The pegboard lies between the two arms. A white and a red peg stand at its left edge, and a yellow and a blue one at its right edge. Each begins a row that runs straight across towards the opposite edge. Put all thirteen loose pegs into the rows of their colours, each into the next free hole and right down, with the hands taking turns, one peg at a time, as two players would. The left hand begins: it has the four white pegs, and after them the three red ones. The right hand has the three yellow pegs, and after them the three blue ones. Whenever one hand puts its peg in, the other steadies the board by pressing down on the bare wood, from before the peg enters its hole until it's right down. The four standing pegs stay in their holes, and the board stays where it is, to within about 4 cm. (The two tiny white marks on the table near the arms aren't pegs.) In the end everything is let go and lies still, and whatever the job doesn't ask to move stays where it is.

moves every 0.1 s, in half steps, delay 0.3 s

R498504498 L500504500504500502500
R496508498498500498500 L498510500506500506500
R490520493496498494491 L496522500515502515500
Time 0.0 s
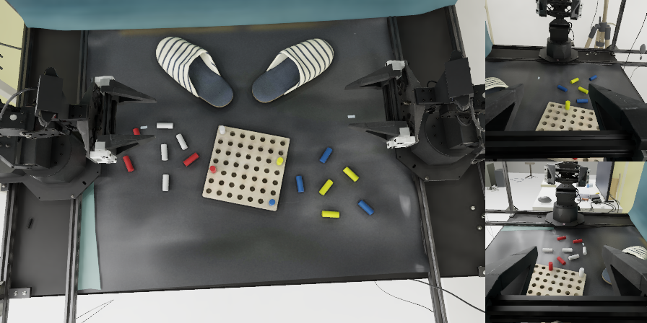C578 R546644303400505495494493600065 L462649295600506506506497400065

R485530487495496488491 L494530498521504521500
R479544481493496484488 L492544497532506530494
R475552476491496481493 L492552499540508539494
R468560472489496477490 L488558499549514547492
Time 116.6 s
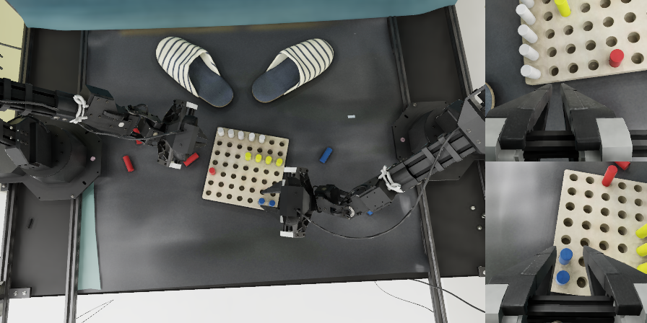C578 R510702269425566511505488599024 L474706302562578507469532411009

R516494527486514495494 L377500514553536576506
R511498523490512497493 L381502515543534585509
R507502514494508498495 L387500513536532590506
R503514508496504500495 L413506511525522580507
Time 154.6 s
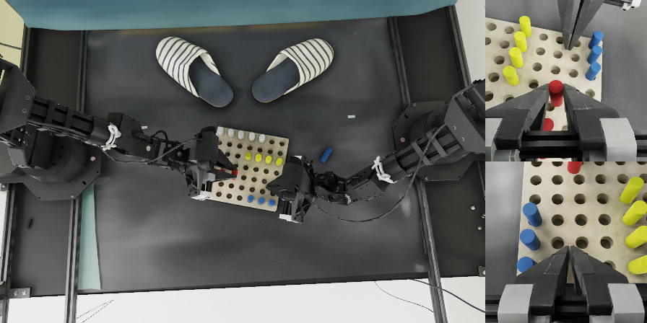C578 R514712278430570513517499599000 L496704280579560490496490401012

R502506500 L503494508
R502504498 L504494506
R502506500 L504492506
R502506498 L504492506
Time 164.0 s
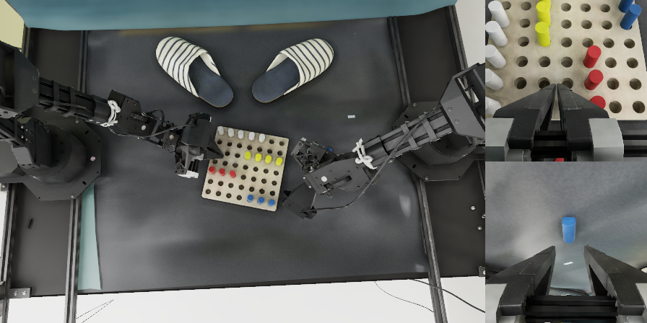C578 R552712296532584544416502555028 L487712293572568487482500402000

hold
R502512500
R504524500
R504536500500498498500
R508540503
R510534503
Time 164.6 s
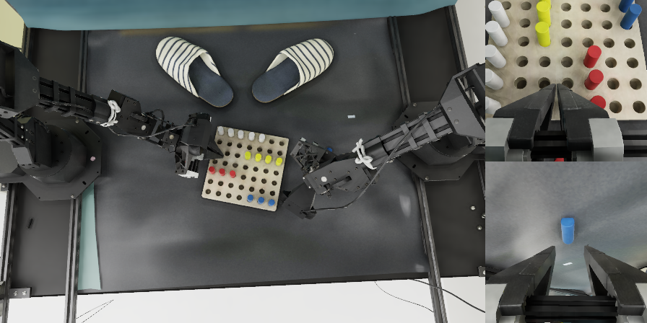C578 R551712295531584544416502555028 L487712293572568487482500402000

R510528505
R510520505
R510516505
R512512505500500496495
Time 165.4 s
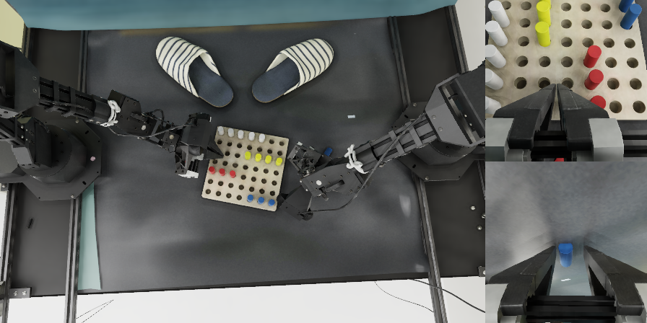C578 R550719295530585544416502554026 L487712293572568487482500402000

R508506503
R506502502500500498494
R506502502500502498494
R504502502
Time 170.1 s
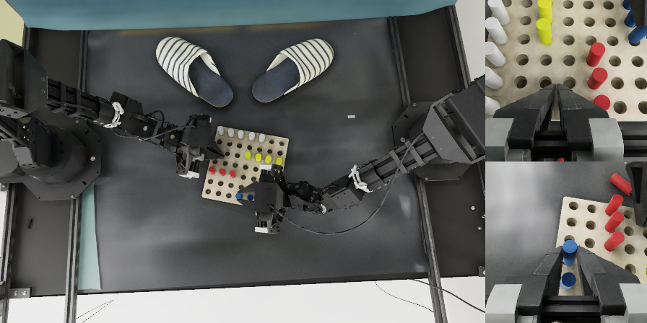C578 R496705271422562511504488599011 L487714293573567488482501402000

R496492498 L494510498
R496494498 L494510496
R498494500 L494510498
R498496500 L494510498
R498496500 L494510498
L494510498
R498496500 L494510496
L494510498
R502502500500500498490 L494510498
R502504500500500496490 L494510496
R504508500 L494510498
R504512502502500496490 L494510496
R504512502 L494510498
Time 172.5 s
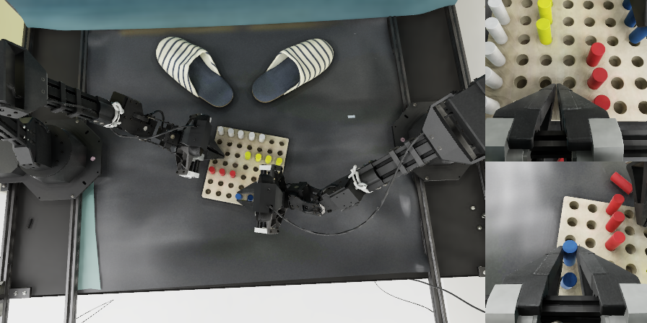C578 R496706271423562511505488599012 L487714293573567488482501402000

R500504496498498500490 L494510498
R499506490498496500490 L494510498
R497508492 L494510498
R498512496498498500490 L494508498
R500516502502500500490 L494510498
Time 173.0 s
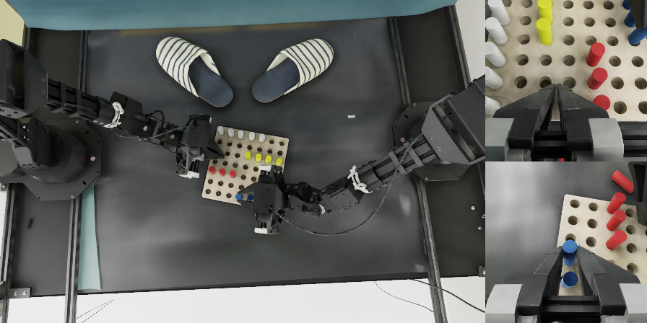C578 R496706270423562511504488599012 L487714293573567488482501402000

R501514508 L496508498
R502510506 L496508498
R502504504 L496508498
R502502504 L494508498
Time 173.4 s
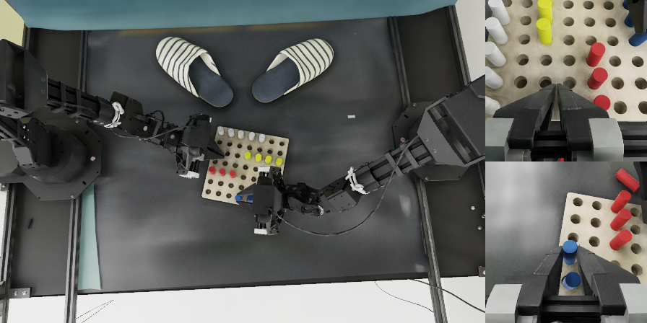C578 R496708270423562510503487599011 L487714293573567488482501402000

R502502506 L494510498
R502502506 L494510498
R504504504 L494510498
R504504504 L494508498
R502502504 L496508498
R502502504 L494508498
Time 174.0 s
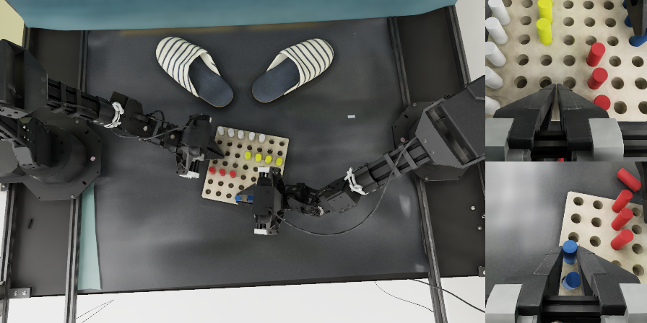C578 R495709270422562510503487599012 L487714293573567488482501402000

R502502504 L494508500
L494508498
L496508498
R500500502500502500517 L496508498
R500500502502500500517 L496508498
R500500502502500500514 L494508498
L494508498
L494510498
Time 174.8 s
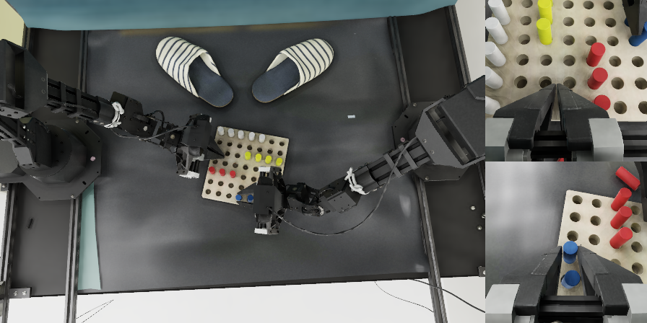C578 R496709270422562511503487599020 L487714293573567488482501402000

L494508498
L494508498
R500488500 L494488498
R500478500 L494468498498500502500
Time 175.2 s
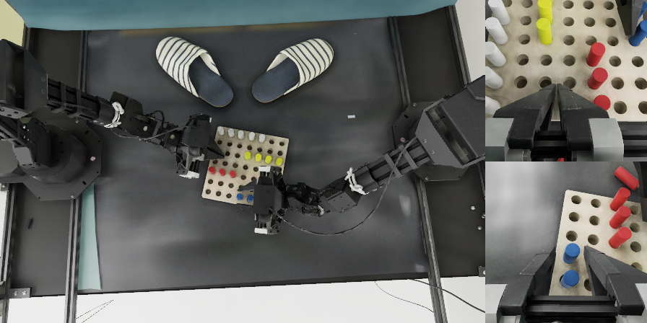C578 R496709271422562511503487599028 L487714293573567488482501402000

R498458498 L496444496504504498500
R496440496 L498428498512508495500
R498446496494502502500 L494446498526518498514
R500456498492504503500 L490468495536526498506
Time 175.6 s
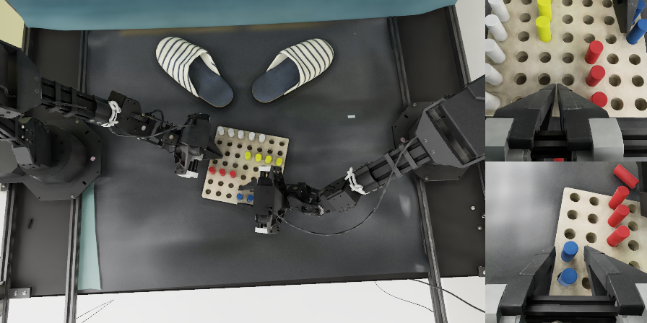C578 R496709271423563512503485599028 L486712293572568487482500402000

R508472501492504501500 L486484493550536501505
R516478501492504499500 L482486493560544504500
R526484506492506497493 L474490492570554508505
R532486508490508497493 L470492492577560511500
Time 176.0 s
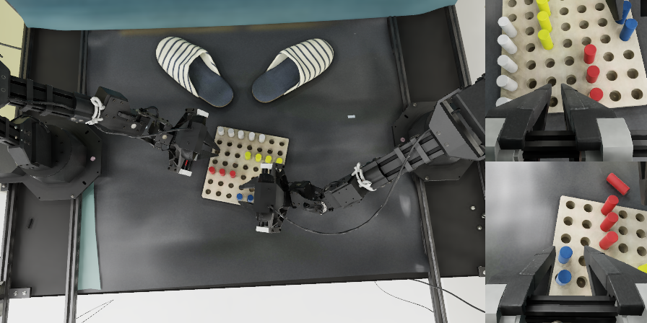C578 R497703272424564512504486599028 L484706294571570491471517406007

R534486506490508497492 L470492494579566513506
R536488506490506497500 L470492492579568515500
R538488504490506499494 L470492494577570521506
R538488504488508499500 L468490494573568525500
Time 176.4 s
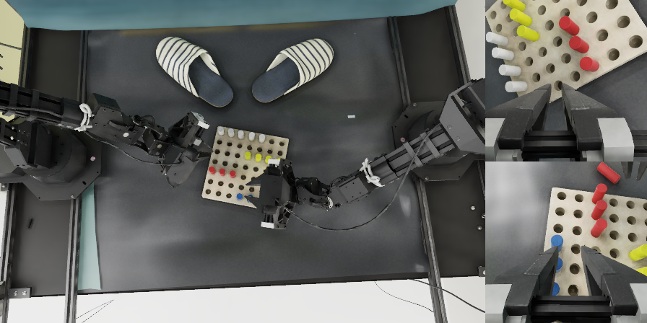C578 R502703274426566514509489599021 L478706296564577500441549437010

R536488502490508497494 L470492494566566526506
R534488502490506497495 L474488494566568526505
R528490502492506499495 L478486495564570528507
R524492498492504499500 L480484493562570530505
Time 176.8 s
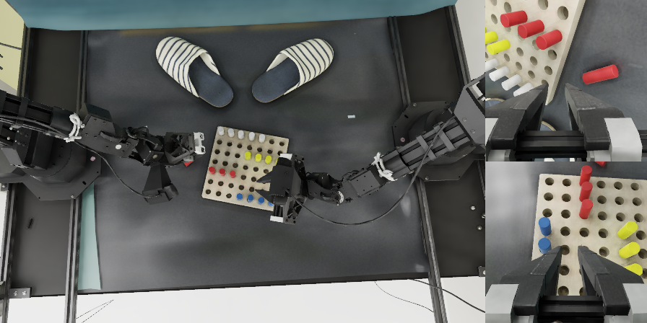C578 R508702277429569514514494599014 L471706298554583512416554500017

R516496495494502500500 L484488493552560527506
R510498493 L488490493544552527500
R507510490 L492500494535540520500
R503520490 L496512496527530516500
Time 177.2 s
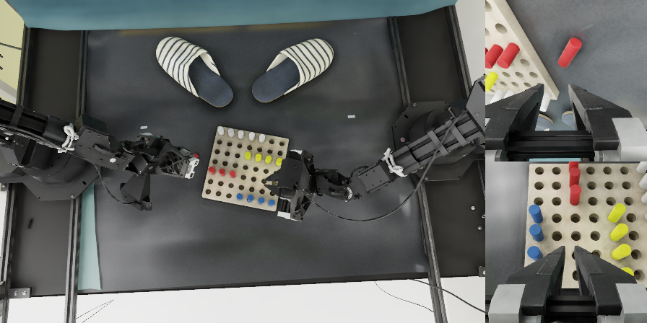C578 R513702279431570515518497598008 L466704299544587524420525554025

R503532490498498500492 L502520494515520509500
R503540490500498500492 L504526496510512505500
R503534492 L504522496504504502500
R503526492 L502518498
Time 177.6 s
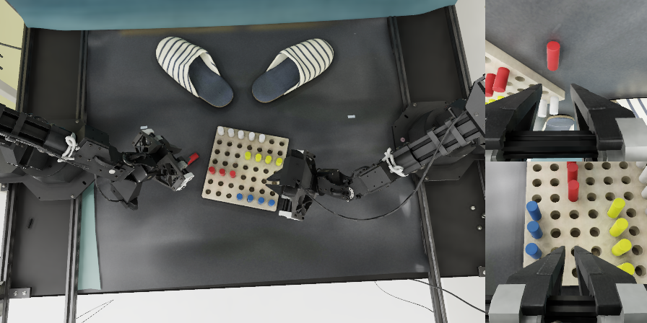C578 R513704279430570515519499598004 L465705298539587531433503574028

R503512492 L500510498
R503506490 L500504498
R503502492
R504504492
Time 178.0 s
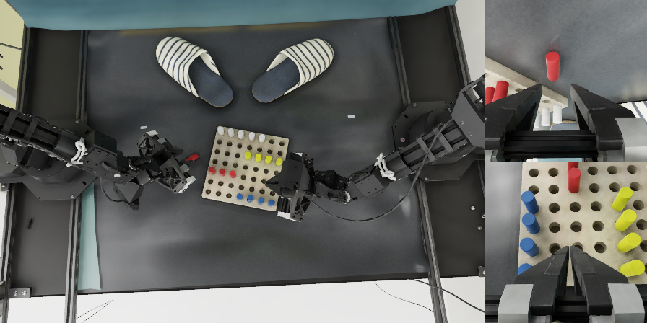C578 R513709279430570515520499598000 L465708298538586532436500576028

R504504492
R504502492
R502504494
R502502496
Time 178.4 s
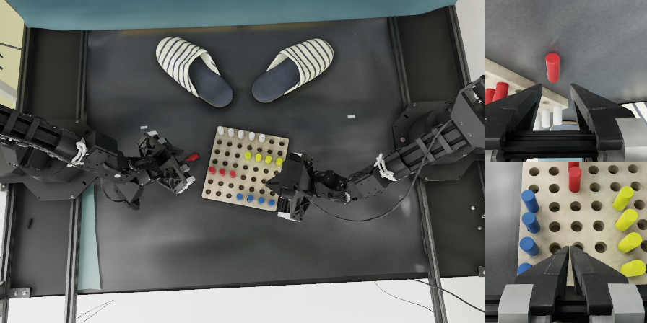C578 R513709279430570515519499598000 L465709298539586532436500577028

hold
hold
hold
hold
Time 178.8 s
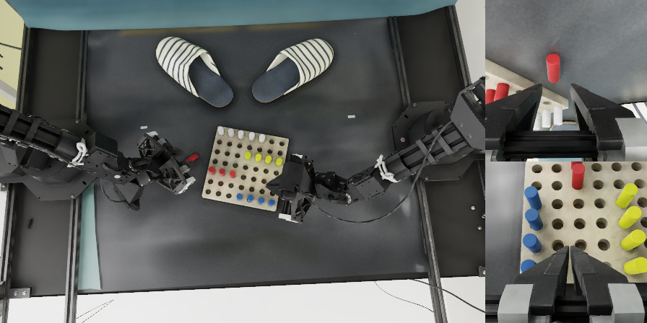C578 R514710278430570514519499598000 L465709298539586532436500577028

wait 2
L504512498500502498500
L504524496498504498500
L504532494
L500534496
L500528500
L500520498
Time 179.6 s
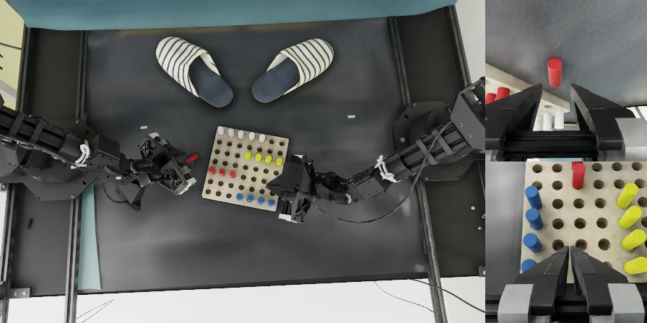C578 R514710278430570514518499598000 L466711298540586532436501577028

L500514500
L498512500
L498506500500500500492
L498504502500500500492
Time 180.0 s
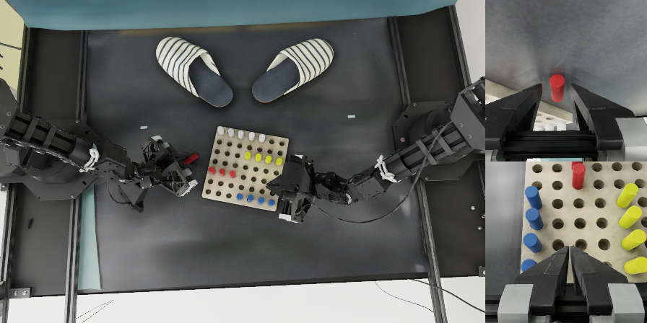C578 R514710278430570514518499598000 L466716297540586531437501578028

L498502500500502500495
hold
hold
hold
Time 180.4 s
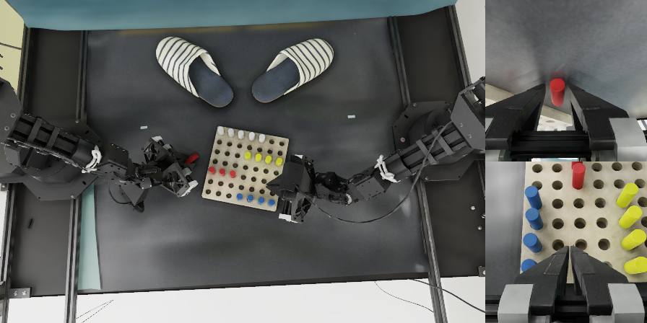C578 R514710278430570514518499598000 L466716297540586531437501578021

L498502500500500500480
L500500502500500500480
L498500500500500502490
L498500500500500502490
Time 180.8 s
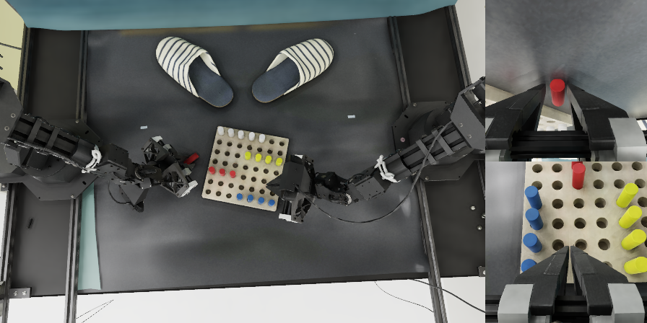C578 R514710278430570514518499598000 L466716297541586531437501578016

L500500500500500500490
L502476500500500494490
L500452500499500490490
R500502500 L506414498493494480490
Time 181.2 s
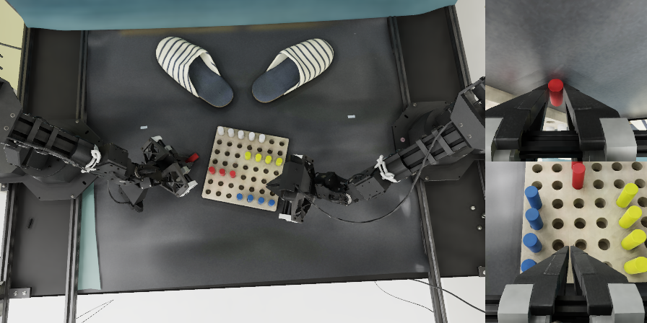C578 R514710278430570514519499598000 L466716297540586531438501578012

R500502500 L512392497488490473490
R500504500 L518394495476478468490
R502506500 L524402494464468466490
R500506500 L537438492452456469490
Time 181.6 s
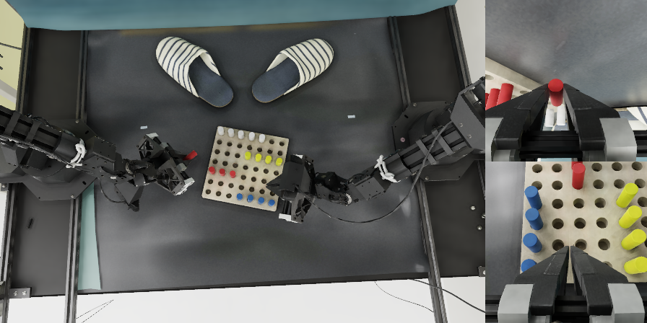C578 R514710278430570514519499598000 L466707297546584530436507577012

R500508500 L551462491442446472490
R500508500 L559480488432436474490
R500508500 L565486488423430475490
R500506500 L569488486419428475490
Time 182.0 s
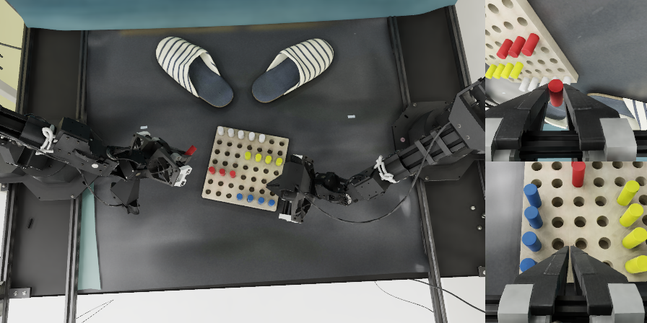C578 R514711278430570514519499598000 L468696295555581522426534557012

R500506500 L571486486419428475490
R502506500 L571486486419428475490
R500504500 L573484487419430477490
L573484487419432477490
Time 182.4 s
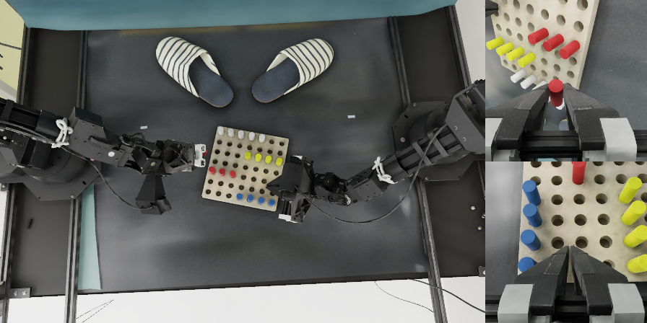C578 R514712278430570514519499598000 L476697292559581510419559500012

L573482489419432479490
L573480489421434479490
L575478491421436479490
L569480492427442479490
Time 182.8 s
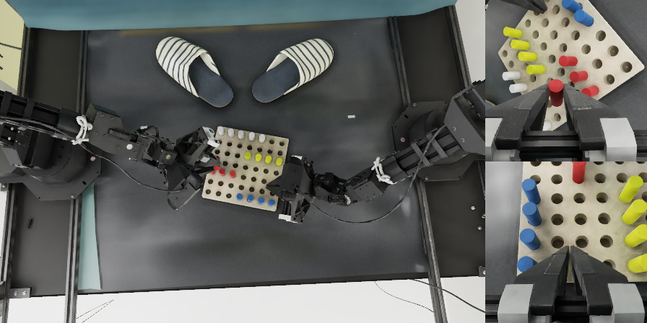C578 R514712278430570514518499598000 L485699286566575499439551439012

L566478494433448482490
L556478498445458484490
L548478499457468485490
L538480500471478486490
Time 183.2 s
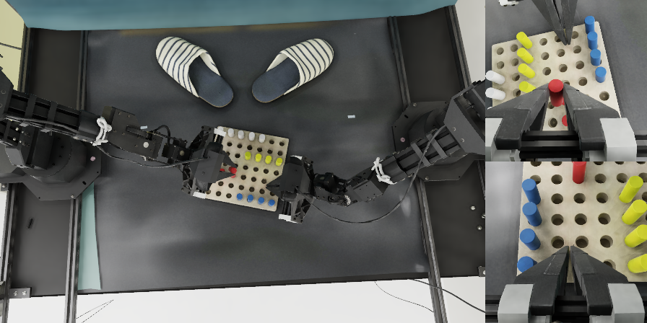C578 R514712278430570514518499598000 L496698281573567492474518405011

L532484502479484489490
L522498505489490491490
L514512505495496492490
L506526506499498492490
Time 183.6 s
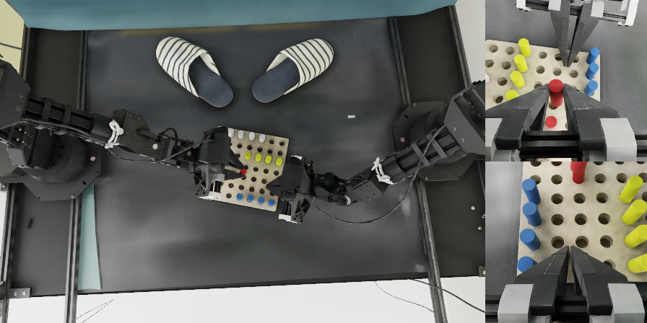C578 R514712278430570514518499598000 L501698279578562491493494400011

L499536508500500494490
L499530508
L501520510
L503504508
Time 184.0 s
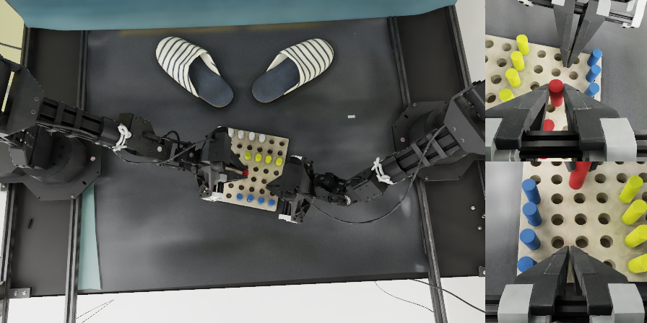C578 R514712278430570514518499598000 L502703279579560490495490401011

L505496508
L507490508
L506492506
L507490508
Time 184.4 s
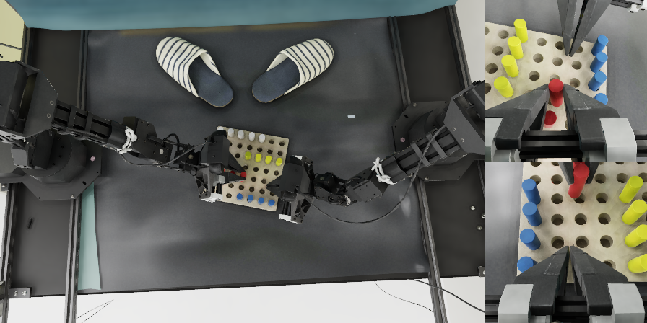C578 R514712278430570514518499598000 L501707279579560490495490401011

L507490508
L506492506
L504492502
L504494500
L504494500
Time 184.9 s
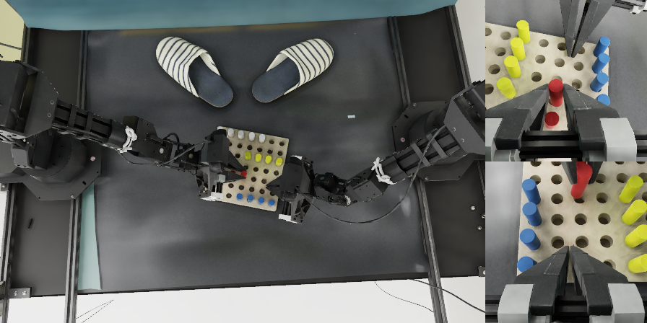C578 R514712278430570514518499598000 L501707280580559491496490401011

L504494498
L502494498
L504494500
L502496500
L502496500
L502496498
L502496498
hold
L502496500
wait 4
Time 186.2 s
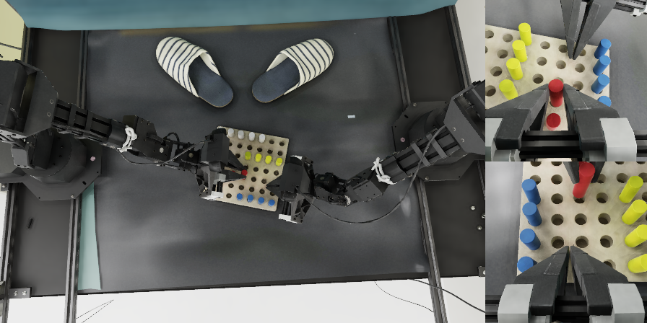C578 R514712278430570514518499598000 L502707280580559491495491401011

hold
R502504500
R502506500
R502506500
R502506500
R504506500
R504506500
R504506500
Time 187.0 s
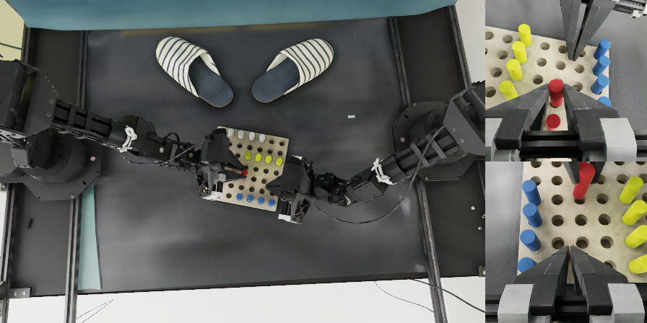C578 R514712278429569514519499598000 L502707280580559491495491401011

R504506500
R504506500
R504506502
R504506502
R504506500
R504506500
R504506500
R504506500
R504506500
R504506500
R504506500
R504506500
R504506500 L500506500
R504506500 L500514500
R504506502 L498520500500500502490
R504506502 L494526500500498506490
R504506500 L494522502
R504506500 L496516500
R504506500 L498512500
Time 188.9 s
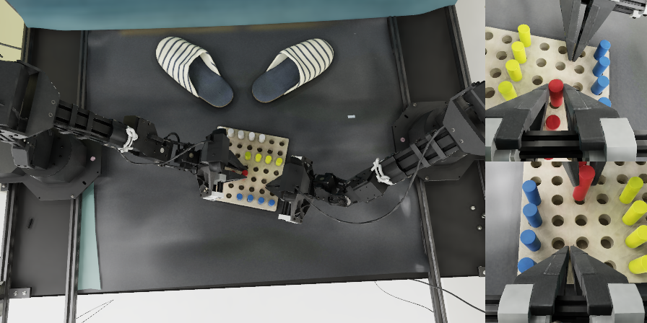C578 R514712278429569514519499598000 L502707280581558491496490401011

R504506500 L496514500
R504506500 L496514500
R504506500 L496514500
R504506500 L498508500
R504506500 L498504500
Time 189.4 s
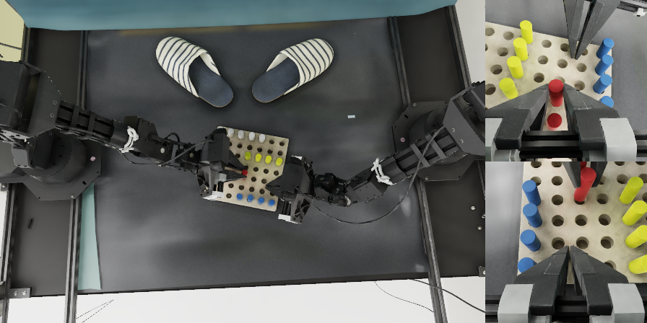C578 R514712278429569514519499598000 L502708281580559491497490401011

R504506500
R504506500
R504506500
R504506500
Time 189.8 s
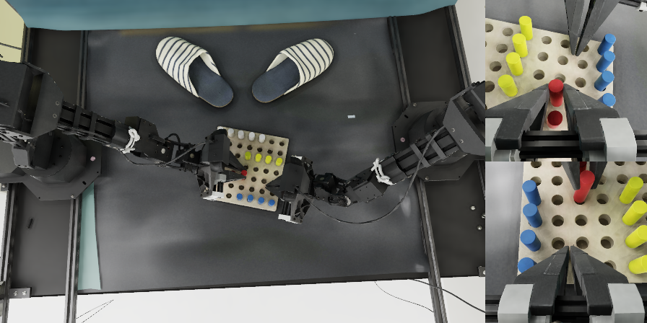C578 R514712278429569514519499598000 L502709281580560491497490401011

R504506500
R504506500
R504506502 L500504504502500500490
R504506500 L501508508504498500490
R504506502 L501512508502496498490
R504506500 L502514506
R504506500 L500512502
R504506500 L498510500498500500490
R504506500 L498506498
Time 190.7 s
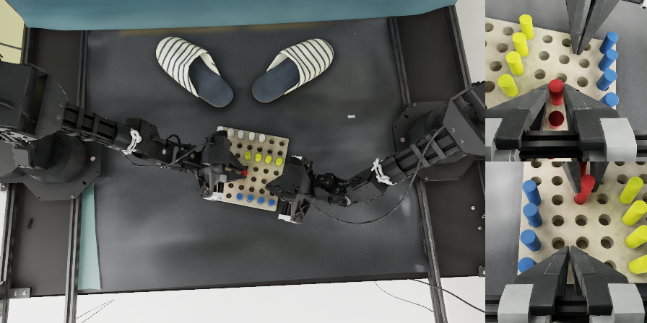C578 R514712278429569514519499598000 L502711281580559492497492400011

R504506500
R504506500 L498502502
R504506500 L498504504
R506506500 L496504502
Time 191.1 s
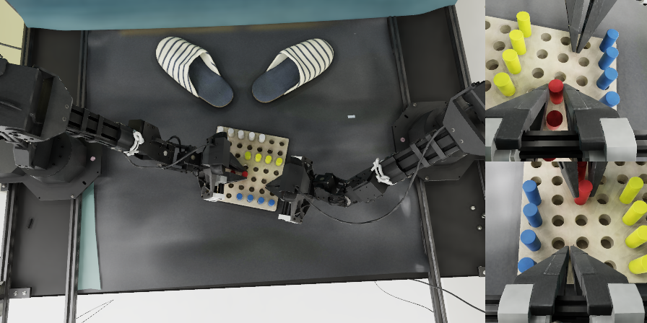C578 R514712278429569514519499598000 L502712280580559492496492400011

R504506500 L498504502
R504506500 L498502502
R504506500 L498502502
R504506502
